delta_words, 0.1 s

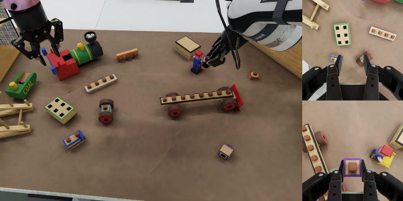R 171 568 605, -47 87 15, 30 0 95, 32. L -311 452 518, 0 100 -1, 67 1 74, 45. Camera 703, -3 79 61, 100 4 0

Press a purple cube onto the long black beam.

R left 9 up 3 near 50 ccw 9 tipleft 2 close 32 L right 0 close 1
